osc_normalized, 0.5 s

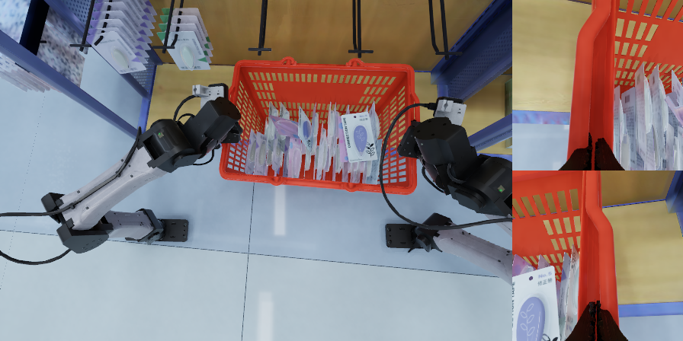R 242 -288 297, 74 2 -68, -12 -98 -16, 3. L 270 135 272, 58 -20 -79, -4 -98 22, 4. Camera -6 2 978, 20 9 -97, 2 -100 -9

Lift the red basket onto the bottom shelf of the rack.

[0.308, -0.222, -0.022, 0.012, -0.003, 0.001, 1.00, 0.305, -0.227, -0.034, 0.002, 0.004, -0.015, 1.00]
